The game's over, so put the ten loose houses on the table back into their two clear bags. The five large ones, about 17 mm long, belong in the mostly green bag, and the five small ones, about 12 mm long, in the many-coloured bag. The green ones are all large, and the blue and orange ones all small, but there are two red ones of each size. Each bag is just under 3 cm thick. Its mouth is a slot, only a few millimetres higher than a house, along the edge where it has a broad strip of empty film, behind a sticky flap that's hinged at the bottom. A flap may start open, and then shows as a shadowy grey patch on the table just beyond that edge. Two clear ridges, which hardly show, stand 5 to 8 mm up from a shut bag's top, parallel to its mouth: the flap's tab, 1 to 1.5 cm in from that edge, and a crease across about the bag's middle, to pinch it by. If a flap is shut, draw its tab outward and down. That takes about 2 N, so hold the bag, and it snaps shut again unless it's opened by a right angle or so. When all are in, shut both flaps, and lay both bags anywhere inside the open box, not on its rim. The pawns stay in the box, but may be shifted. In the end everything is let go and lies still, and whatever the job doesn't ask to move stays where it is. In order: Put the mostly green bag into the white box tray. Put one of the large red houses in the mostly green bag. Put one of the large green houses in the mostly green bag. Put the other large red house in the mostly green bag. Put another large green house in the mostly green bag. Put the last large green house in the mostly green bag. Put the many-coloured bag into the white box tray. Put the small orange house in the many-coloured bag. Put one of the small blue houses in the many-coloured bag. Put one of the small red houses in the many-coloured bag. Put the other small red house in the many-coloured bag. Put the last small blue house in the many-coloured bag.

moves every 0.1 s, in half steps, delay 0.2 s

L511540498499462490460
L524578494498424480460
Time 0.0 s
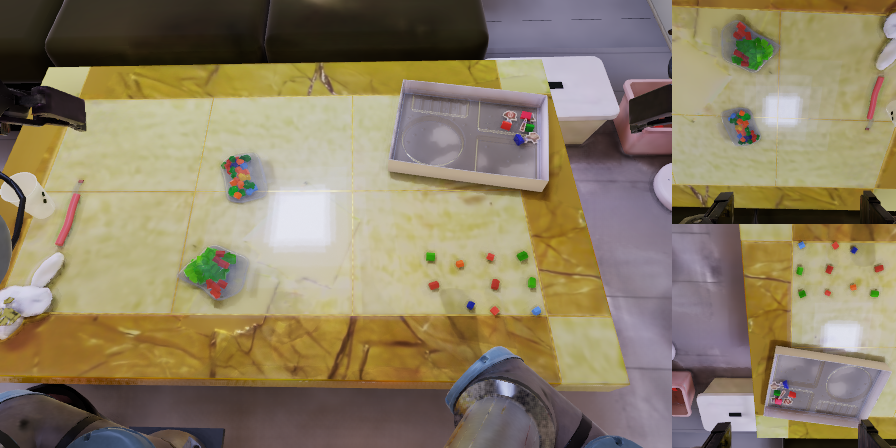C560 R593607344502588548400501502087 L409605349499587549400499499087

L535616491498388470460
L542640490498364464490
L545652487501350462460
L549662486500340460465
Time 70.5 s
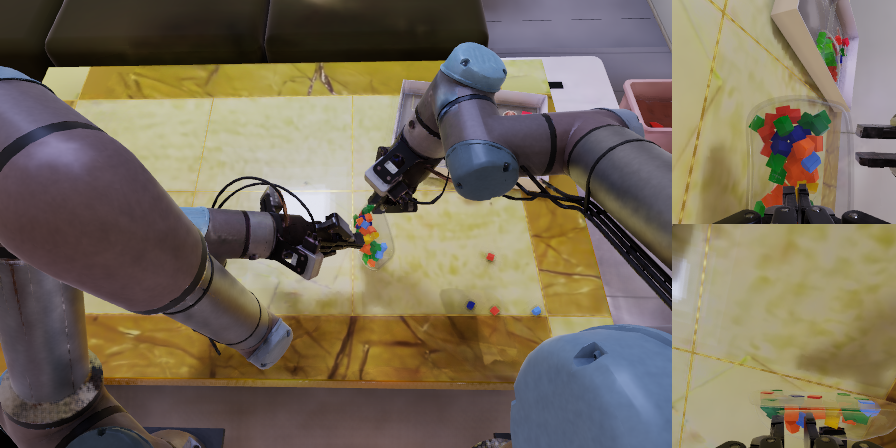C560 R511677360462592492525502403020 L505687349584550519549414511003

R593444445
R613494416498528486500
R627540396495554473500
R632582386491582460500
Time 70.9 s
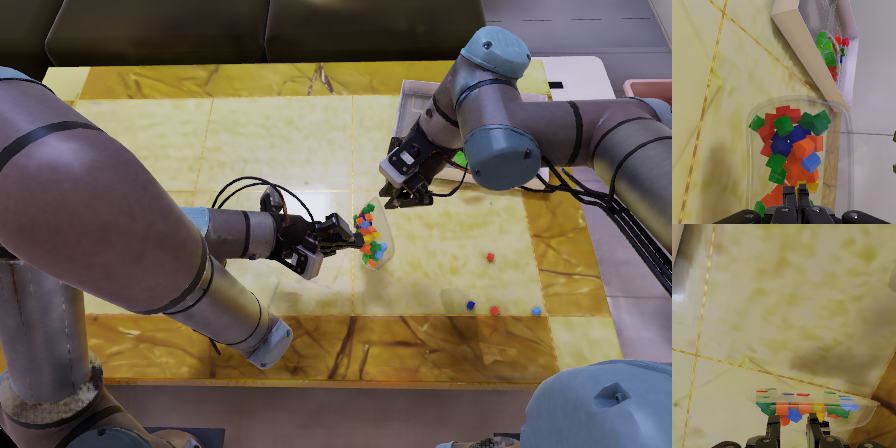C560 R519670357462592492525502403021 L505687349584550519549414511003

R635610384490600450500
R636626382489610445500
R635632381489616443500
R621626393492596451500
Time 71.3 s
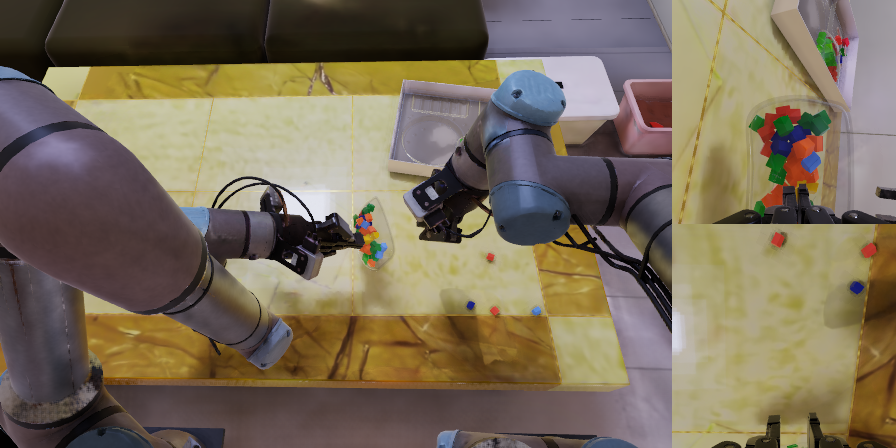C560 R537682341480598499485496401021 L505687349584550519549414511003

R609616403494574463500
R578584431497546476500
R551554455498526486500
R528530475499514493500
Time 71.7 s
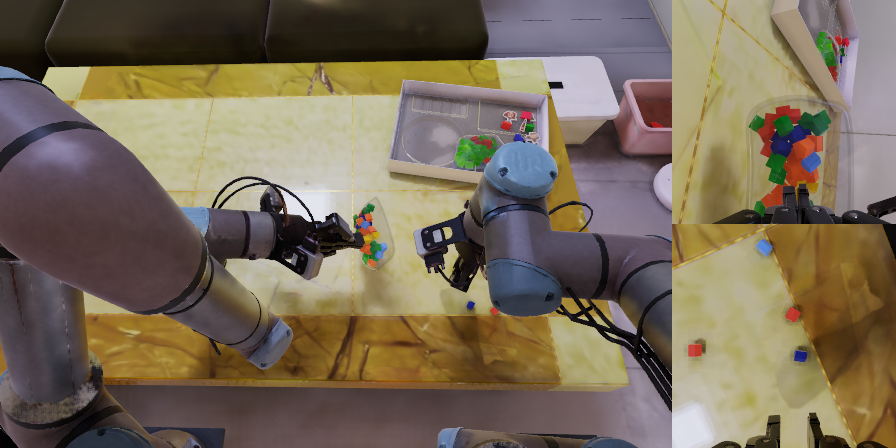C560 R550696330497600500452499412021 L505687349584550519549414511003

R513516488500506497500
R506508495
R503504497
hold
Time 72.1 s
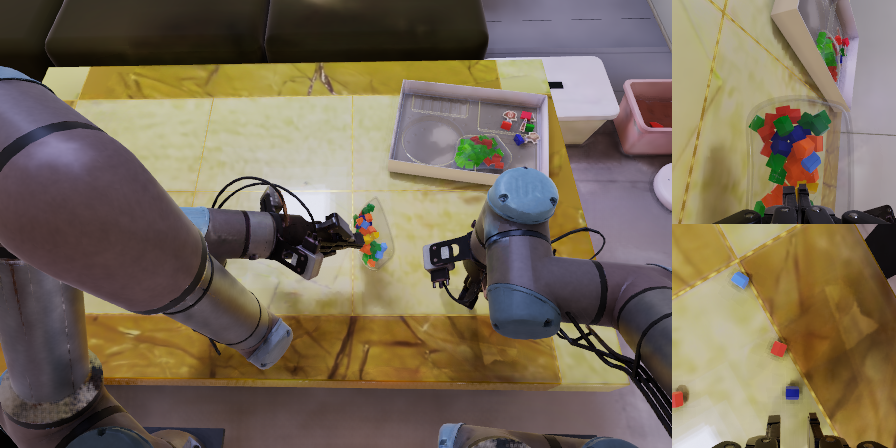C560 R553698328499600500449500414021 L505687349584550519549414511003

hold
hold
hold
hold
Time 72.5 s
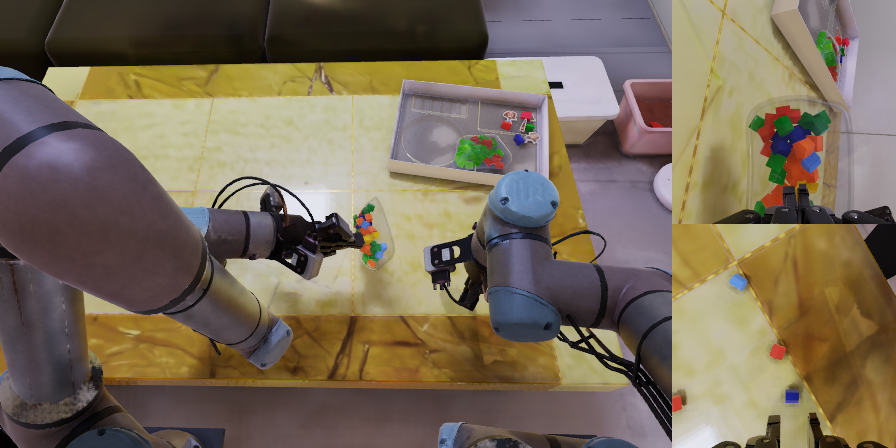C560 R553699327500600500449500414021 L505687349584550519549414511003

R507524496
R516548491
R515564490
R513572491
R507562493
R504550496
R502532496
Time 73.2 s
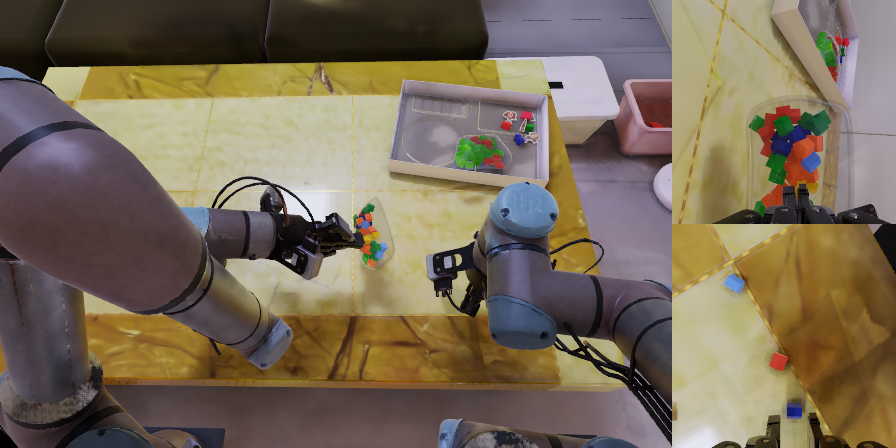C560 R555706326500600500449500414021 L505687349584550519549414511003

R500520497
R500510497499500499478
R500506500499500499478
R500504500499500499478
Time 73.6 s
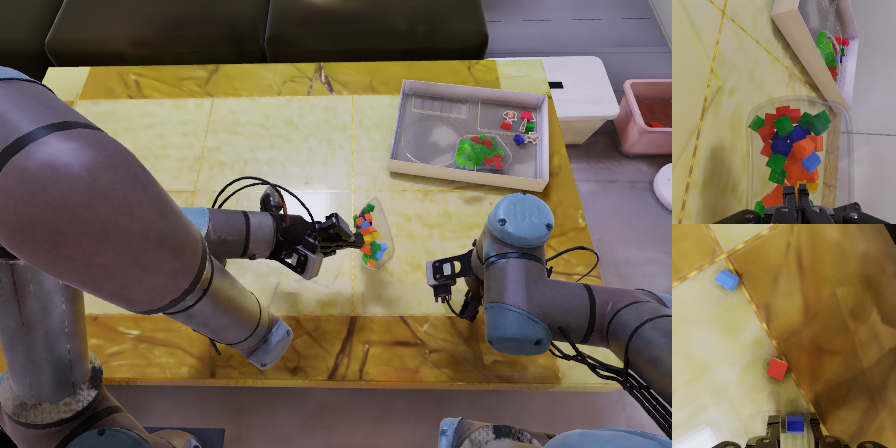C560 R555710326500600500449500414021 L505687349584550519549414511003

hold
R500500500500502500488
R500494500500502500488
R500494500500500500488
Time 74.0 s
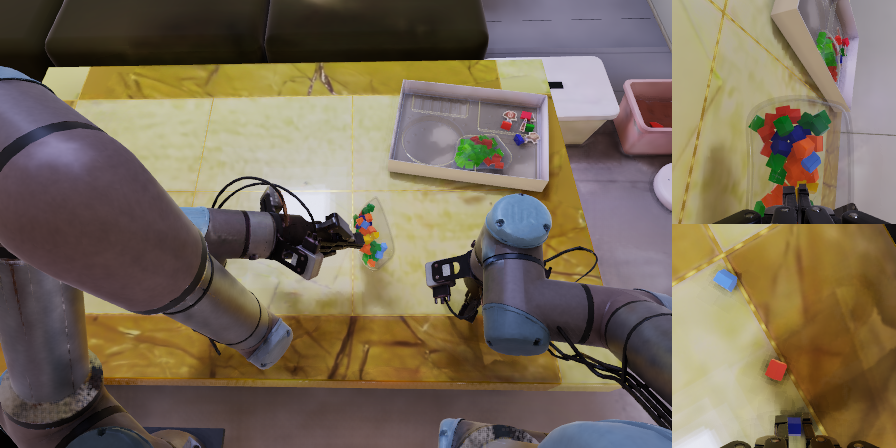C560 R555710326500600500448500414011 L505687349584550519549414511003

R500494500
R500496500
hold
hold
hold
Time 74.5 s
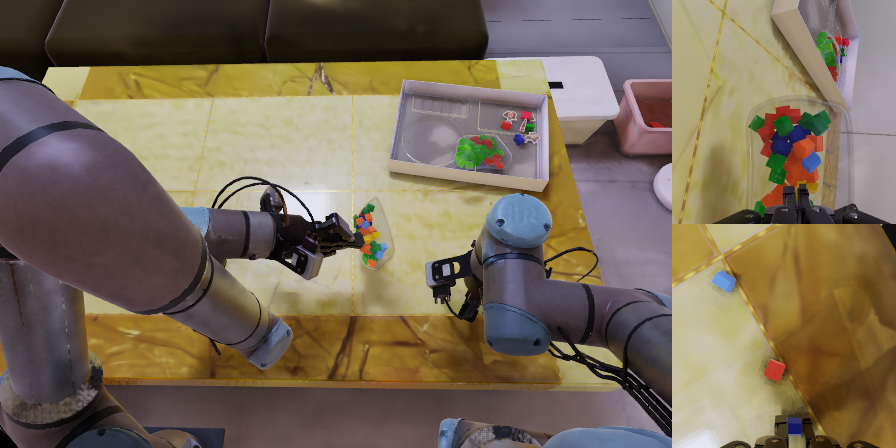C560 R555709326500600500449500414011 L505687349584550519549414511003

R497462503
R491428505
R462388520502478514490
R436360533505454527490
R406340548506430540490
R385328557508416549490
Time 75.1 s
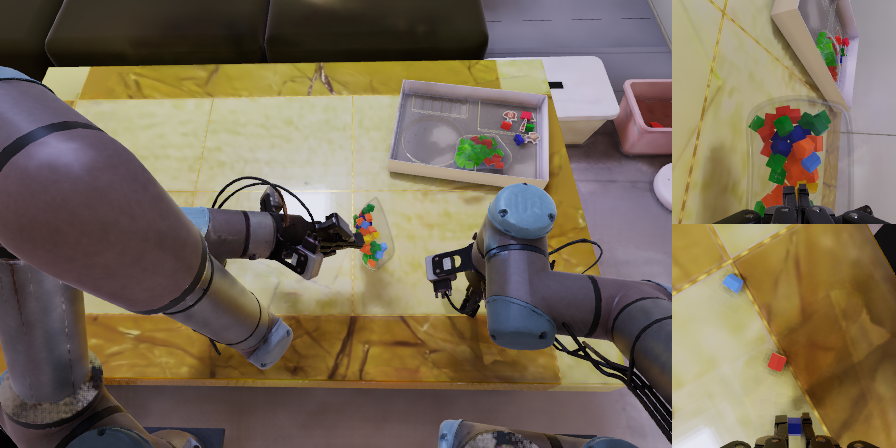C560 R553701327497600500453499412011 L505687349584550519549414511003

R371320563508406552490
R366318565508402554490
R363340568508414549490
R361366569507424542490
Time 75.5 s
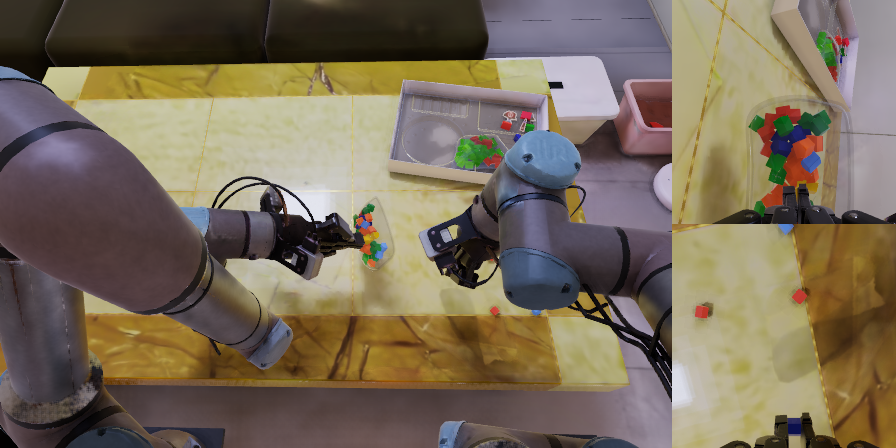C560 R539680334478597498487495401011 L505687349584550519549414511003

R360414571505448530490
R361456572503468519490
R395502556502482511490
R428538539500492506490
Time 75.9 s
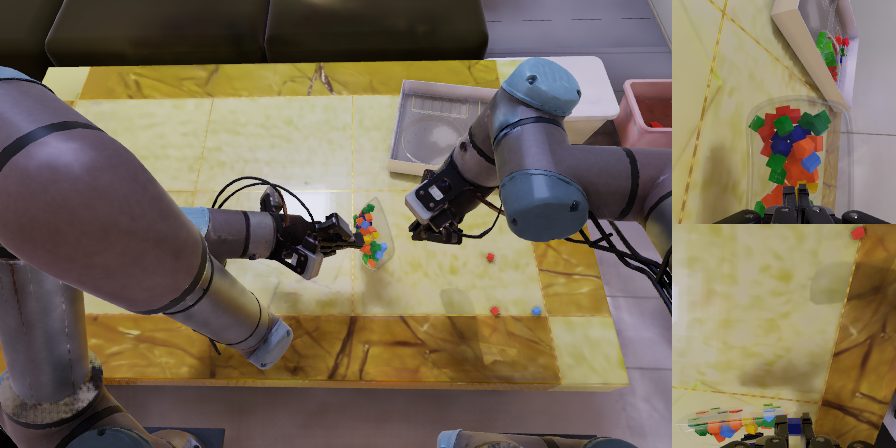C560 R522665343464593492517498401011 L505687349584550519549414511003

R463562525
R488576513
R497570505
R501562501
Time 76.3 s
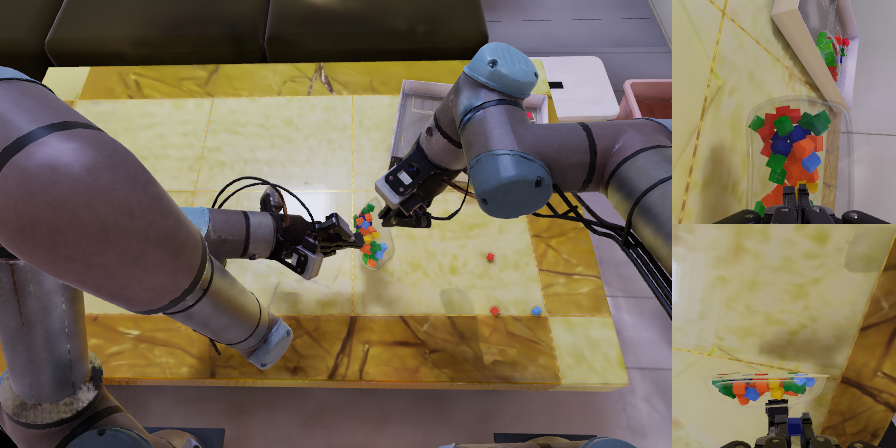C560 R514670348462592491521499402011 L505687349584550519549414511003

R500542500
R501528499
R500516500
R500510500
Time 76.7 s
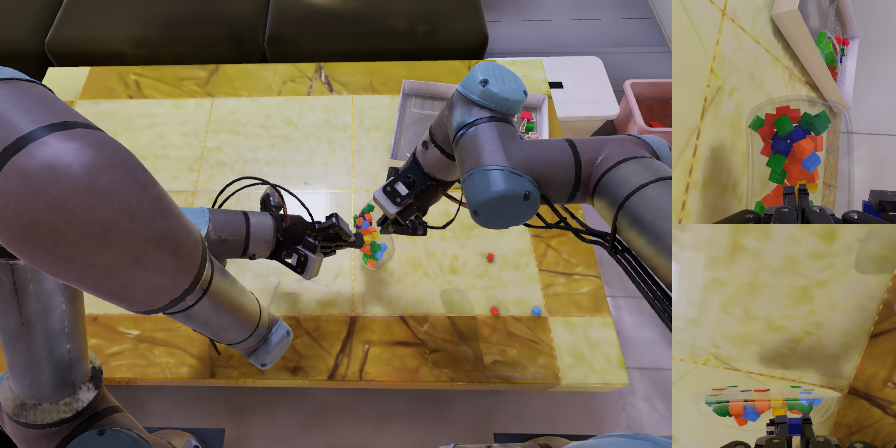C560 R514676348462592491521499402011 L505687349584550519549414511003

R500508500
R500506500
R501504499
hold
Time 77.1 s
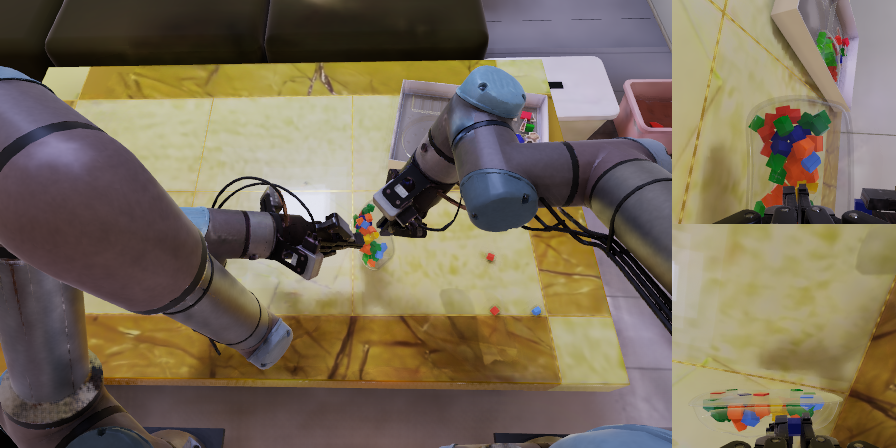C560 R514677348462592491521499402011 L505687349584550519549414511003

hold
hold
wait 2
R500498500500500500514
hold
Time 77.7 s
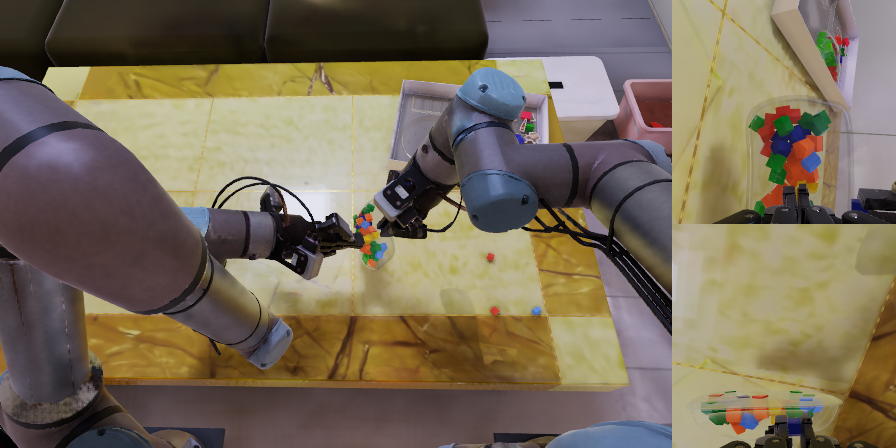C560 R514677348462592491520499402011 L505687349584550519549414511003

R500498500500500500505
R500498500500500500505
R500496500501500499505
R501496501
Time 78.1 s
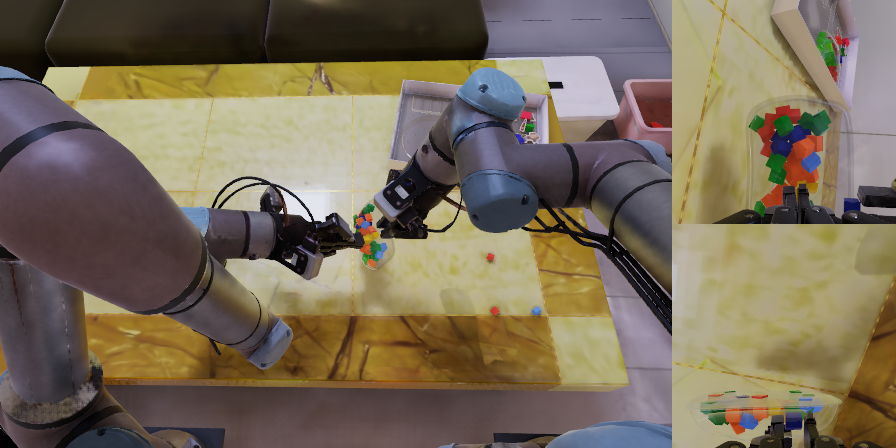C560 R514677348462592491520499402025 L505687349584550519549414511003

R517464504
R534434508500500500505
R580436506
R620448503500498500500
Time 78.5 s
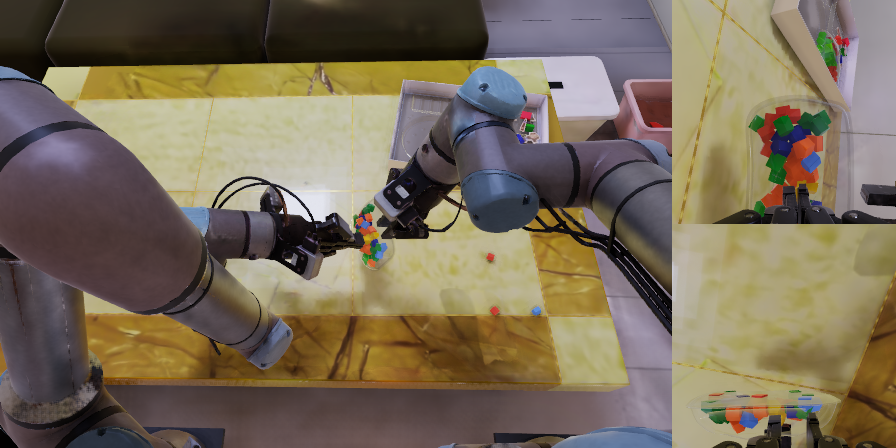C560 R516674348462592491520499402021 L505687349584550519549414511003

R649498499509466489500
R663542495520434477500
R668582493528404468500
R668608491532386461500
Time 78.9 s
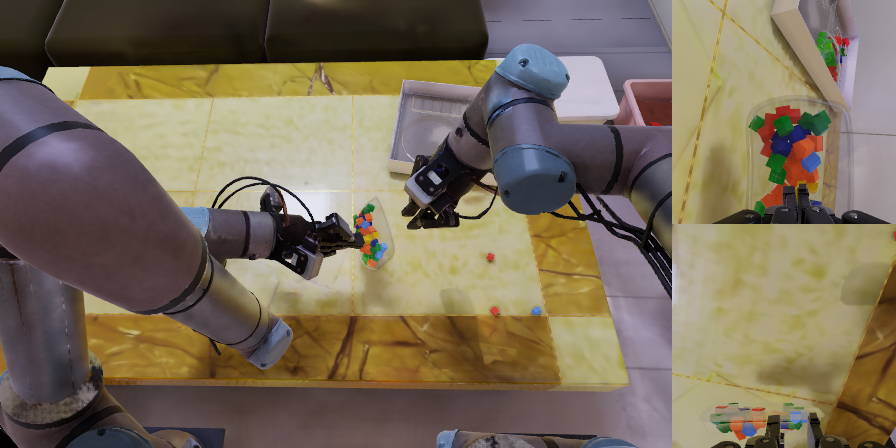C560 R530670349465593491527501404021 L505687349584550519549414511003

R666622492535376455500
R666630492537370454500
R651624492529392461500
R637618491522416470500
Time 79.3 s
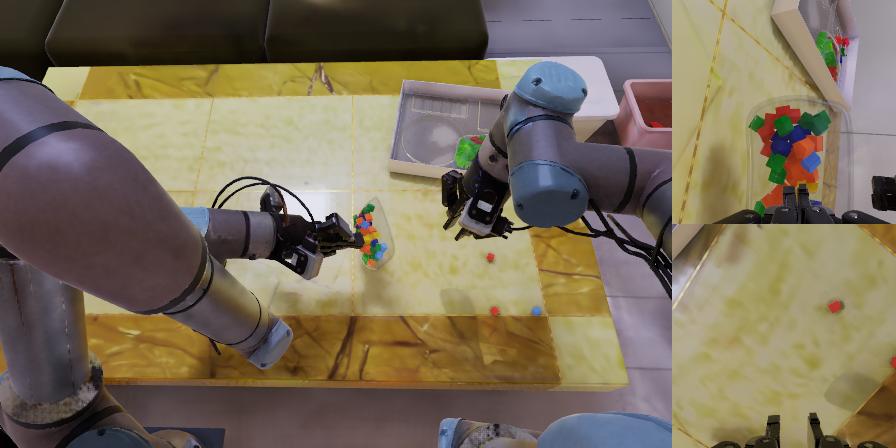C560 R550683348485599493569505428021 L505687349584550519549414511003

R598586493513446481500
R564558494506470489500
R536534495503484495500
R517518495500494497500
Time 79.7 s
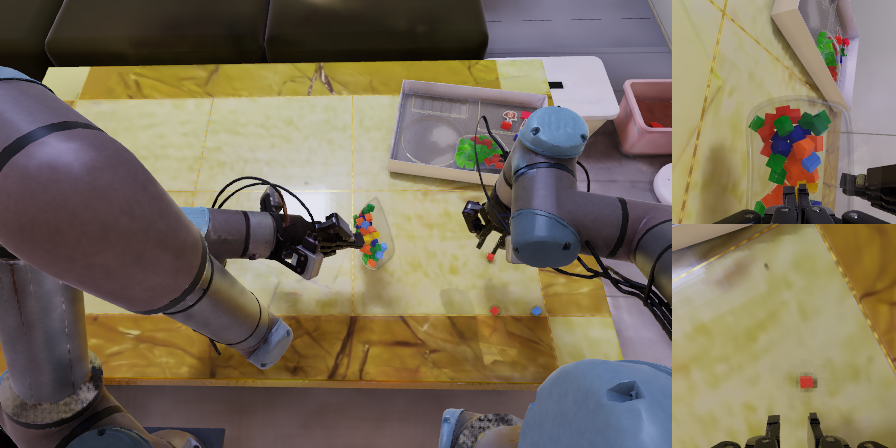C560 R565695347498600499589501455021 L505687349584550519549414511003

R507510496
R503506497
R500504497
hold
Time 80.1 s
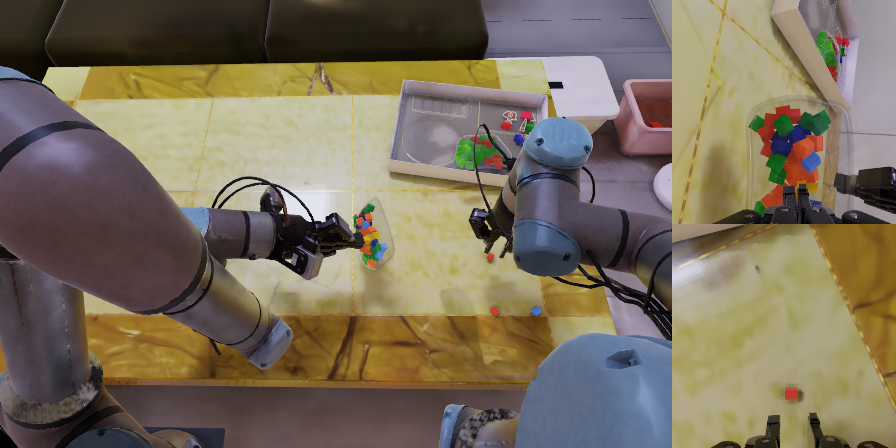C560 R567697347500600500590500457021 L505687349584550519549414511003

hold
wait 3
R502524511500506500500
R506548522500512500500
R507564523501510499500
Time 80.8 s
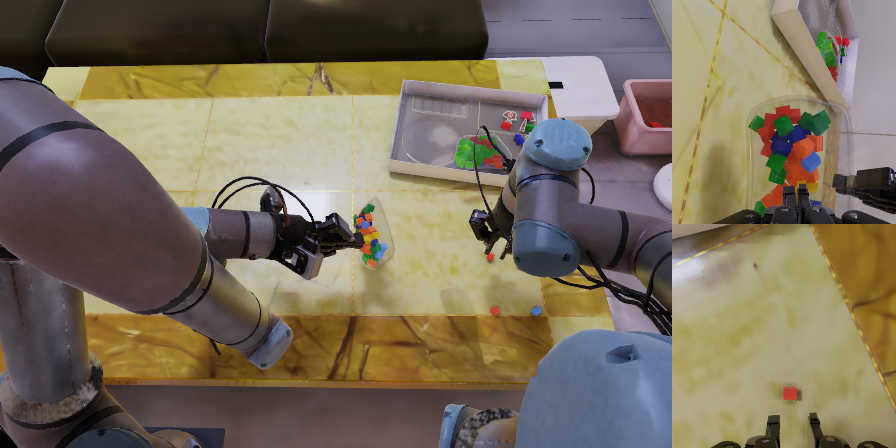C560 R567698347500600499590500457021 L505687349584550519549414511003

R506572519501508499500
R505562512
R502548506
R503532503
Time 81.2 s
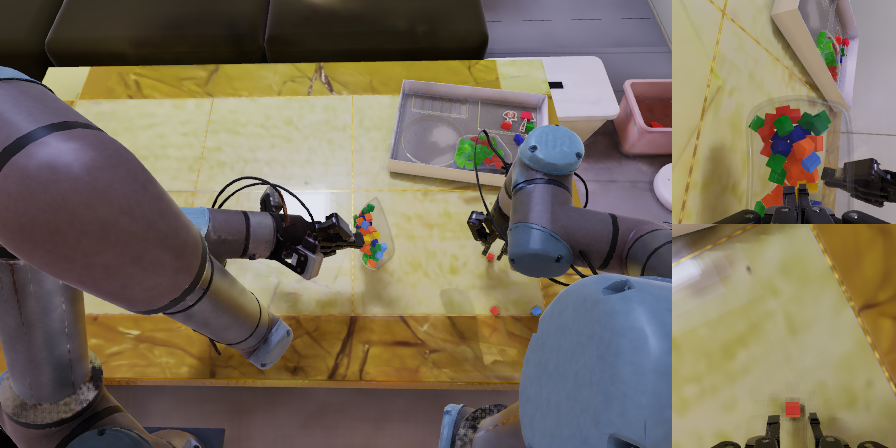C560 R568705349500600500588500453021 L505687349584550519549414511003

R501520501
R501510501500500500478
R500504500500500500478
R500502500500500500478
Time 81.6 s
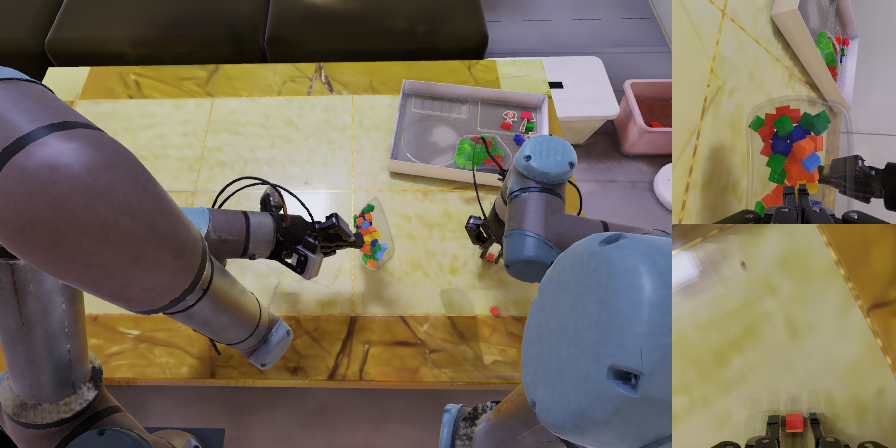C560 R568709350500600500588500453021 L505687349584550519549414511003

hold
R500500500500500500489
R500500500500500500489
R497468500500500500489
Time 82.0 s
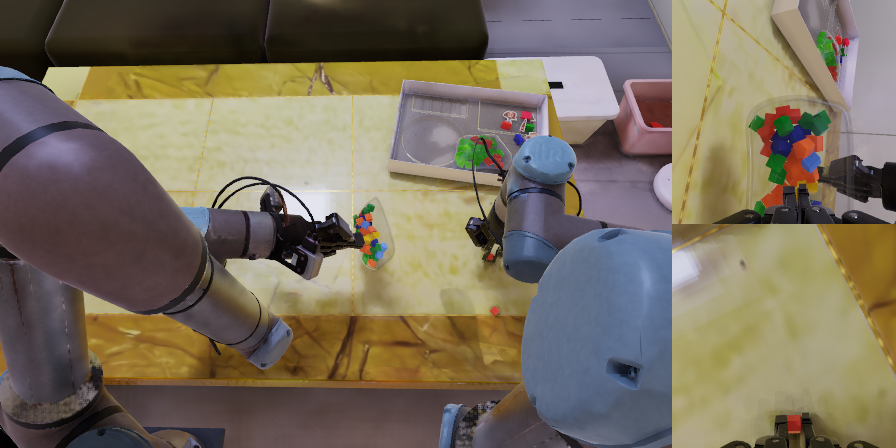C560 R568709350500600500588500453011 L505687349584550519549414511003

R493434501
R459400505494522508490
R429374510488544516490
R391358513480566526490
R366350514477582531490
R349344516474590534490
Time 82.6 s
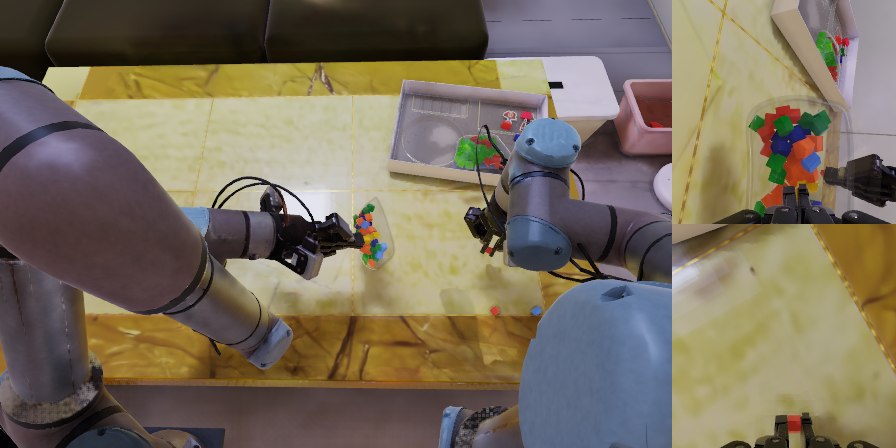C560 R562698350496600497583502444011 L505687349584550519549414511003

R339342517472596535490
R333344517471598536490
R332346518471598536490
R333374517475580530490
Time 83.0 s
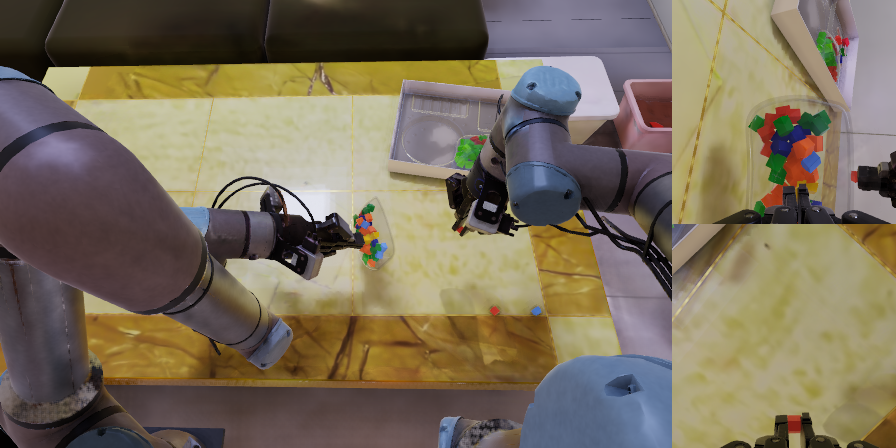C560 R542678353477597491551504414011 L505687349584550519549414511003

R336402517481562524490
R346444516488540516490
R356478515492524509490
R396514512497512505490
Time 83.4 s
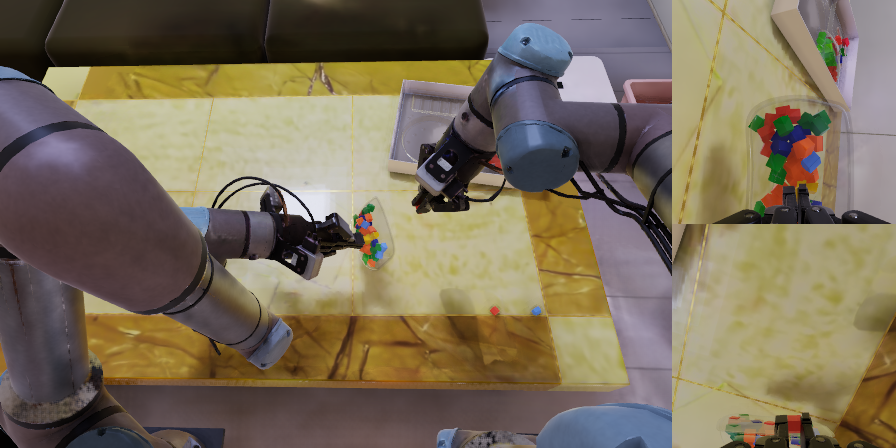C560 R522666355464593491524500403011 L505687349584550519549414511003

R434540507499506501490
R467558505
R490570501
R500564500
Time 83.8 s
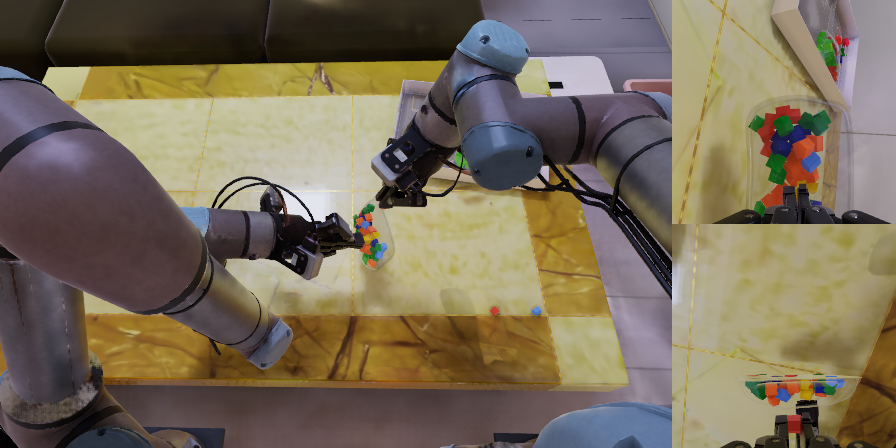C560 R512669356462592491520499402011 L505687349584550519549414511003

R503554500
R503536500
R503522500
R501512501
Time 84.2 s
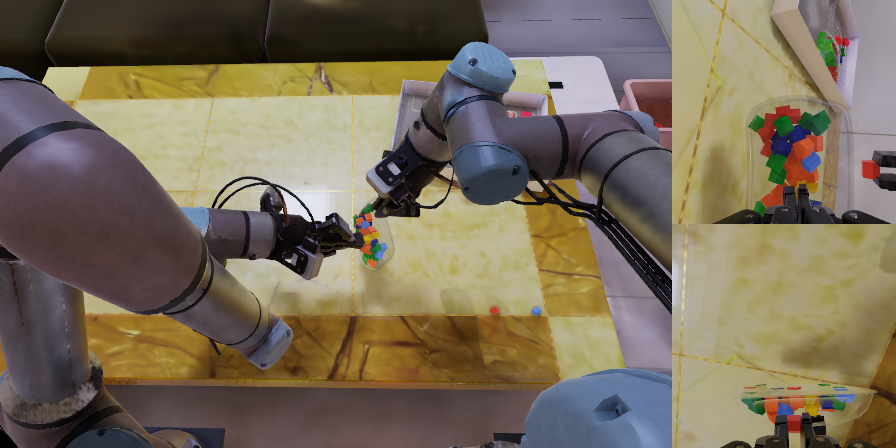C560 R512676356462592491520499402011 L505687349584550519549414511003

R500506500
hold
hold
hold
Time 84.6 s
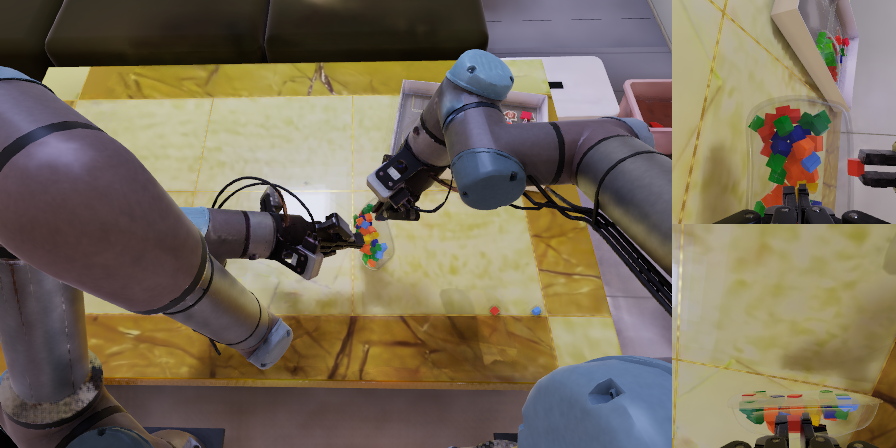C560 R513677356462592491520499402011 L505687349584550519549414511003

hold
R500498500500500500514
hold
R500496500500500500505
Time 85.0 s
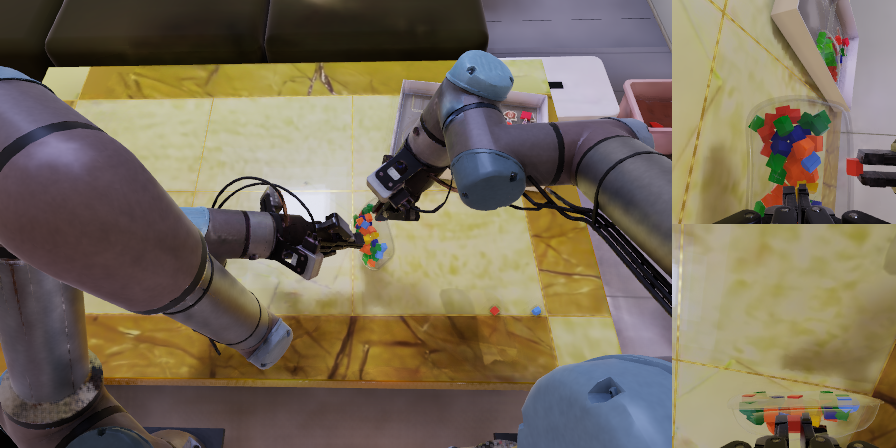C560 R513677356462592491520499402011 L505687349584550519549414511003

R500496500500500500505
R501496501501500501505
R501494501
R518462503501500501505
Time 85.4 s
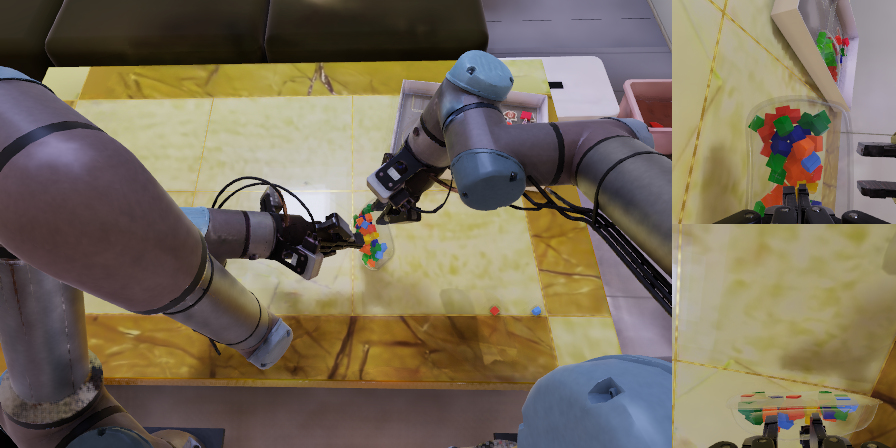C560 R513677356462592491520499402017 L505687349584550519549414511003

R537430502500500500507
R576436471500498500500
R610452440500496497500
R639502409508480485500
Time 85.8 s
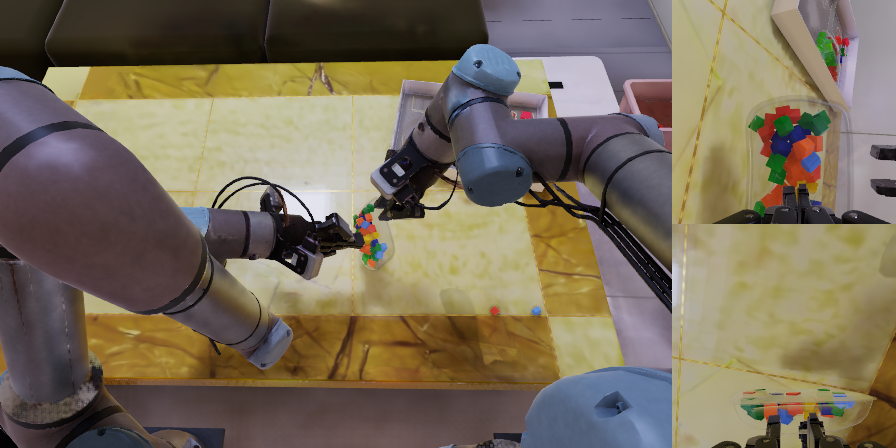C560 R515672356462592491520499402022 L505687349584550519549414511003

R654550388513466472500
R661586377517454461500
R665610373520446456500
R667622372521440452500
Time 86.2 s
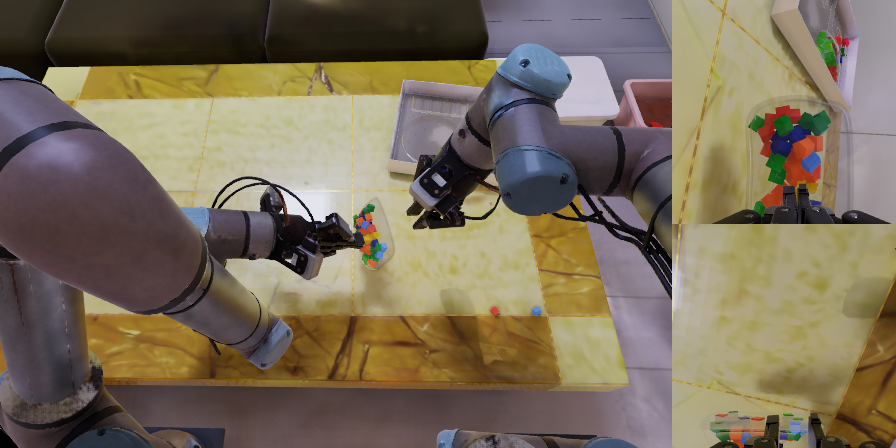C560 R532673345469595492529502404023 L505687349584550519549414511003

R667628372523438450500
R650624383518448457500
R634618395515460466500
R594588425509474476500
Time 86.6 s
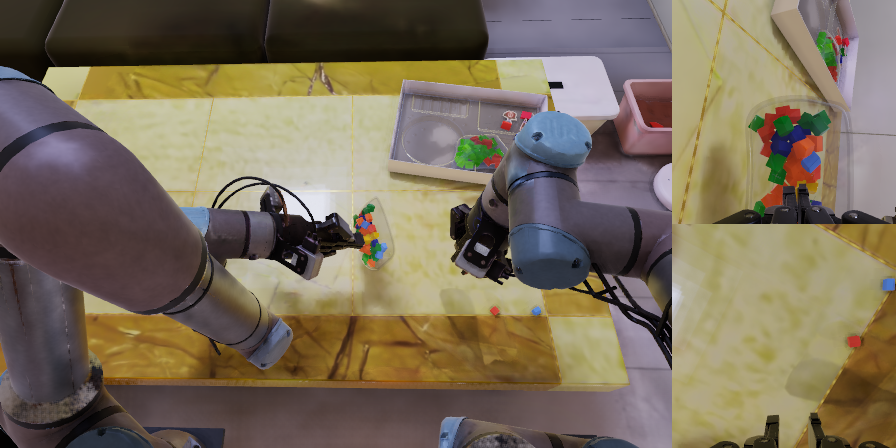C560 R552687330490599497552502415023 L505687349584550519549414511003

R560558450504484486500
R533534471502492493500
R515518484
R506510492
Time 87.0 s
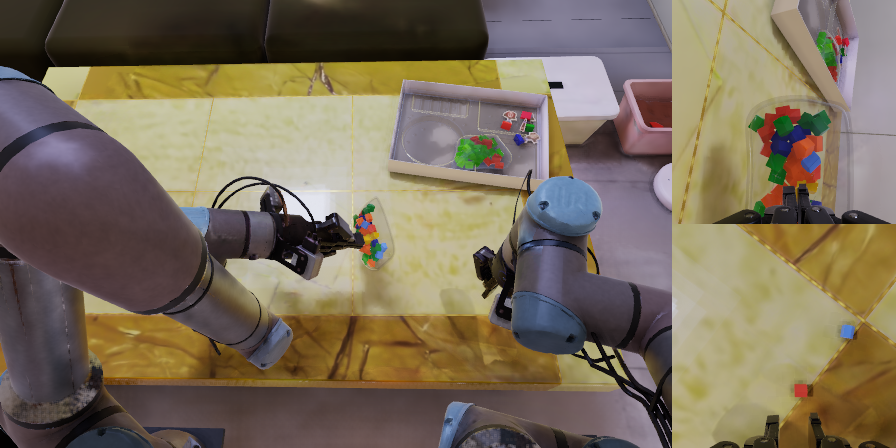C560 R563696322499600500561500421023 L505687349584550519549414511003

R503506495
R500504497
hold
hold
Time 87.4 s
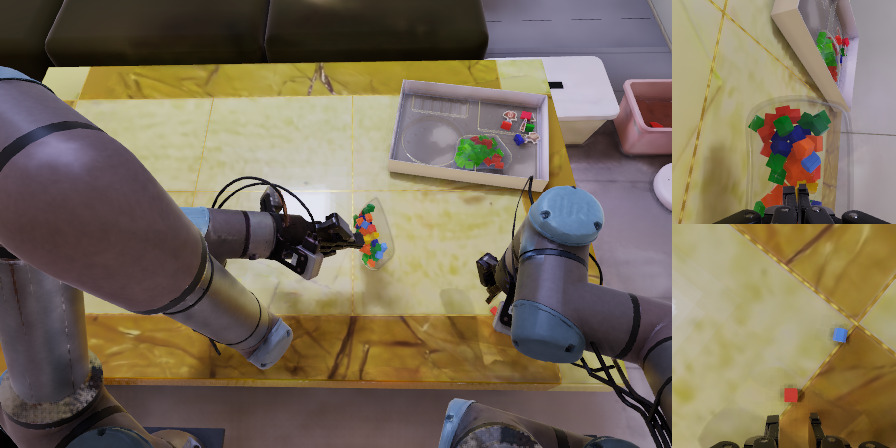C560 R564698321500600500562500421023 L505687349584550519549414511003

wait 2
R507524507
R515548514
R516564512
R514572509
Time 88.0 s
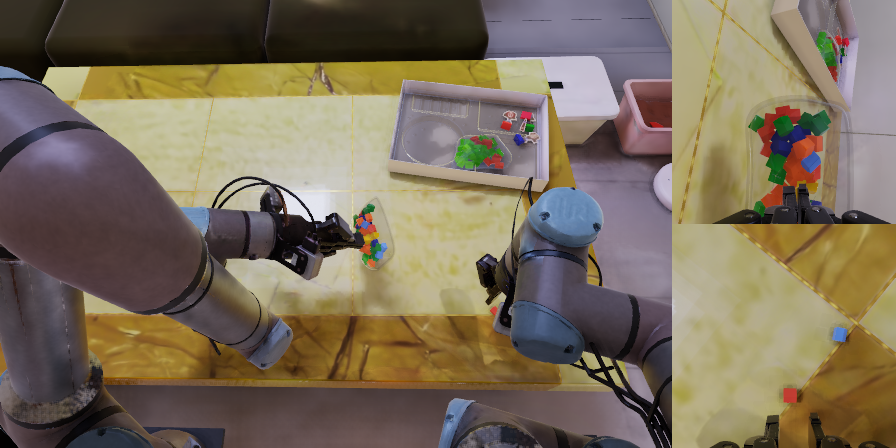C560 R564699321500600500561500421023 L505687349584550519549414511003

R510560505
R505548503
R503532500
R501518501
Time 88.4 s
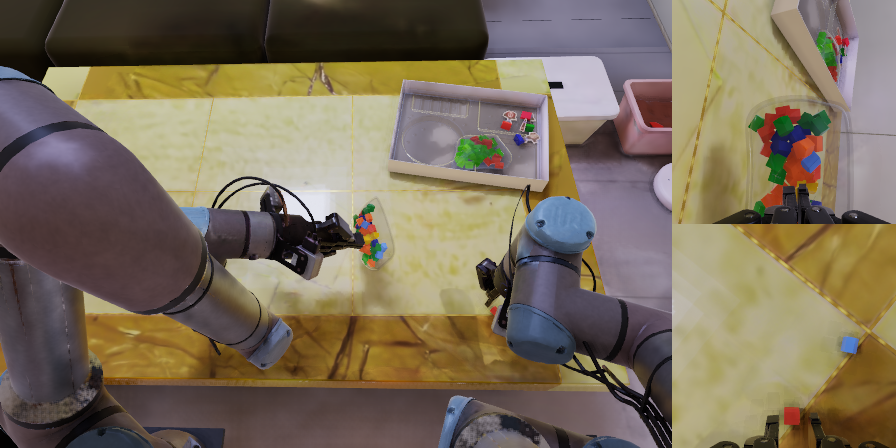C560 R566708322500600500561500421023 L505687349584550519549414511003

R500510500500500500476
R500504500500500500476
R500502500500500500476
hold
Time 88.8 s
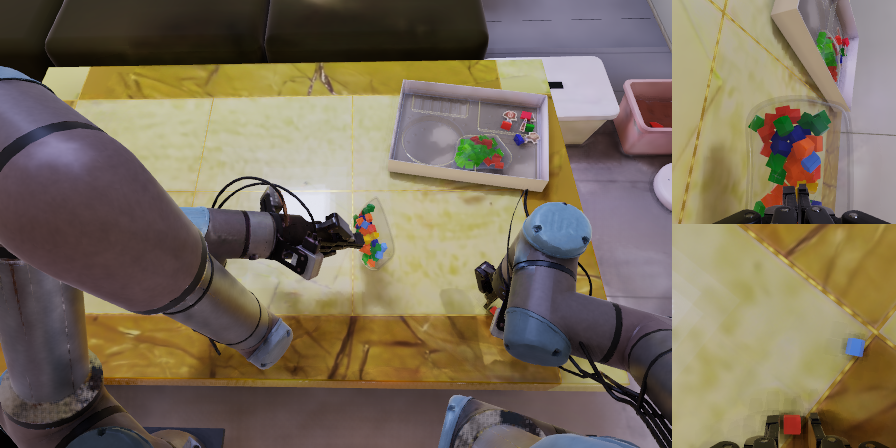C560 R566709323500600500561500421017 L505687349584550519549414511003

R500500500500500500489
R500500500500500500489
R496466501500500500489
R491432505
R460398522495512510490
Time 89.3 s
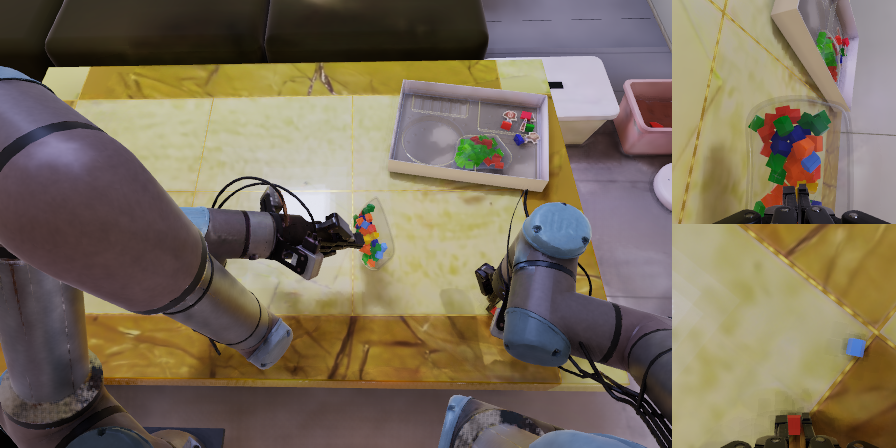C560 R566709322500600500561500421011 L505687349584550519549414511003

R431376540490522519490
R396362557487534528490
R371354568484542536490
R356350576481546538490
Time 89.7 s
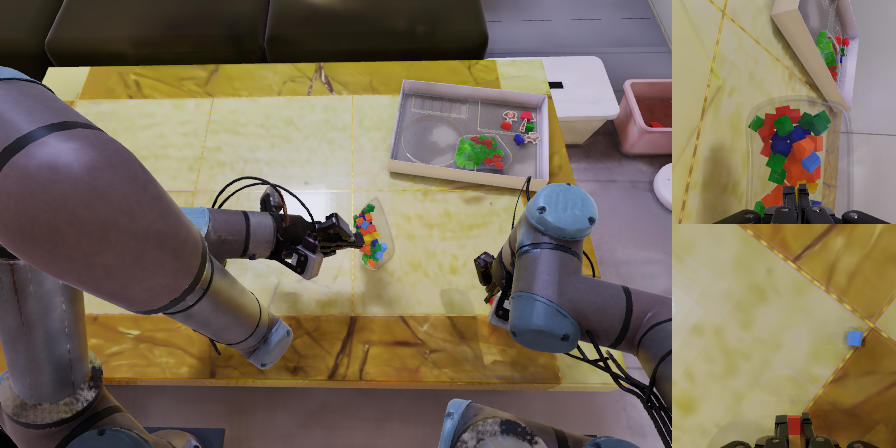C560 R561698325495600498557501418011 L505687349584550519549414511003

R346348580480548541490
R343350582480548541490
R340350582480550541490
R343376582482542534490
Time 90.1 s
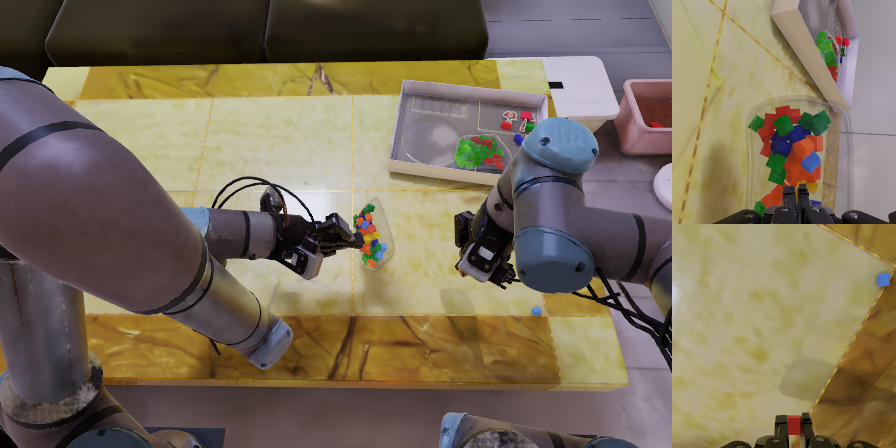C560 R543680335478597493540502408011 L505687349584550519549414511003

R348400581485534529490
R355440577490522519490
R364474575494514511490
R400512556497506505490
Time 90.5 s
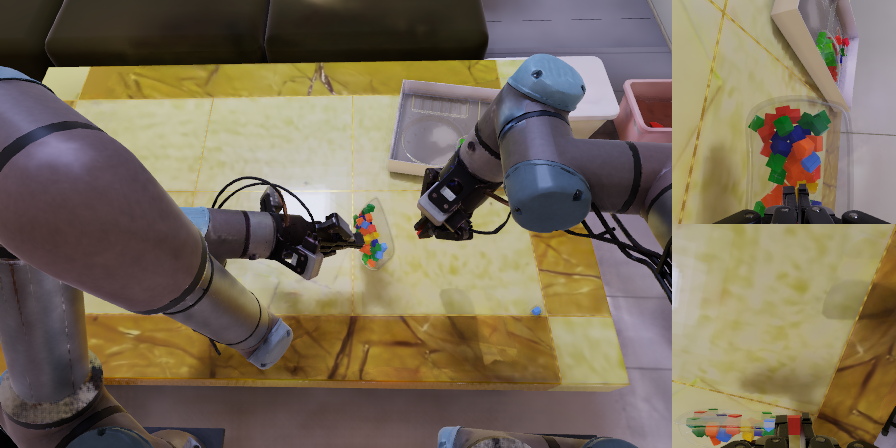C560 R523666346463592491523500403011 L505687349584550519549414511003

R435540538
R469558522
R489570512
R498564504
